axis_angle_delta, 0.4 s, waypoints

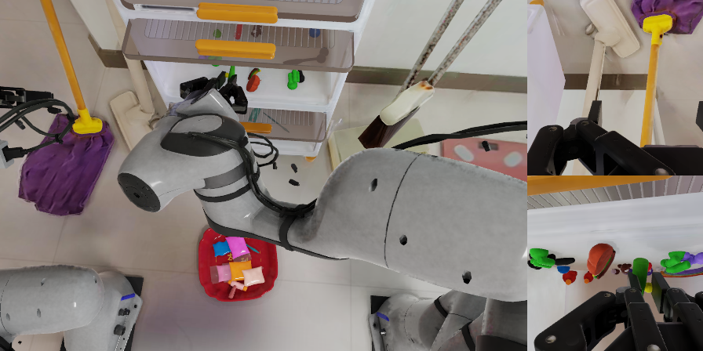R 440 81 367, 86 -20 -47, 23 97 0, 19. L 349 440 404, 50 2 -86, 0 100 2, 89. Camera 30 -22 969, 33 2 -94, 7 -100 0

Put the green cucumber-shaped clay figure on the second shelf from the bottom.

right position: 3.4 0.2 -1.0; rotation: -0.20 0.00 0.98 2.0; gripper: 0.0
left gripper: 8.9
